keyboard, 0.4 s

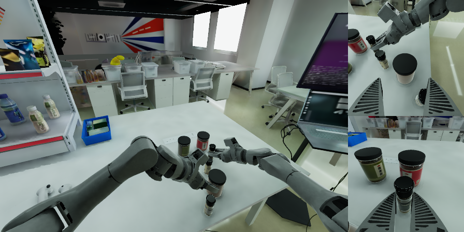R 257 655 683, -45 56 69, 84 0 54, 40. L 155 567 414, 56 74 36, 55 0 -84, 115. Base. Camera 716, 1 49 87, 100 -1 0

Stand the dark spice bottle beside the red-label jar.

R> a1 f1 w1 z31 L> d7 f1 s2
